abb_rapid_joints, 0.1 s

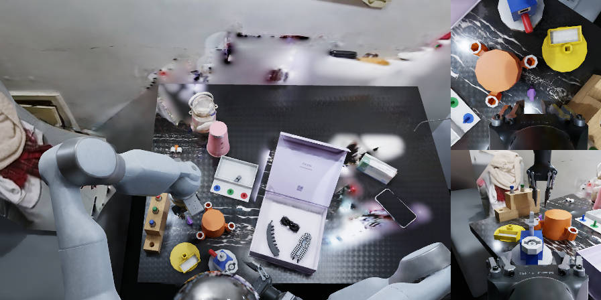R joints -5 36 -118 119 34 28 45, 244 -48 64, 56 73 -39, 79 -61 1, 74. L joints -45 -74 121 -99 -28 3 37, 423 117 71, 0 0 -100, -55 84 0, 30. Camera -31 -5 1344, 49 0 -87, 3 -100 1
T_ROB_R: MoveAbsJ [-4.6,36.3,-118.0,119.2,33.9,28.1,44.9], vmax, fine, tool0;
T_ROB_R: g_MoveTo 74.0;
T_ROB_L: MoveAbsJ [-44.9,-74.1,121.3,-98.9,-27.6,3.0,37.2], vmax, fine, tool0;
T_ROB_L: g_MoveTo 30.4;

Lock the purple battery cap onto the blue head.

T_ROB_R: MoveAbsJ [-5.8,39.0,-116.1,117.8,35.8,27.7,45.9], vmax, fine, tool0;
T_ROB_R: g_MoveTo 75.2;
T_ROB_L: MoveAbsJ [-42.1,-74.7,121.7,-97.4,-26.5,3.3,35.8], vmax, fine, tool0;
T_ROB_L: g_MoveTo 29.7;
